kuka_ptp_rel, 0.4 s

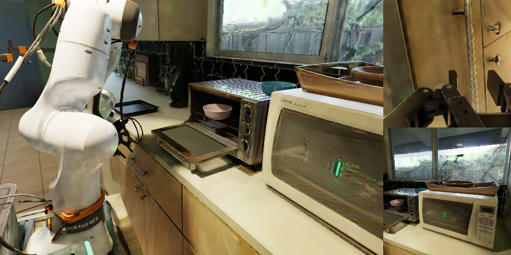R joints 36 21 38 -136 -79 134 49, 213 464 191, 55 1 -84, -84 2 -55, 39. Camera 20 -596 685, 42 84 -34, 90 -44 0

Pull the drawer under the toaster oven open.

PTP_REL {A1 3.77, A2 4.21, A3 -2.03, A4 1.18, A5 -6.82, A6 -4.04, A7 3.85}
GRIP(35.0)
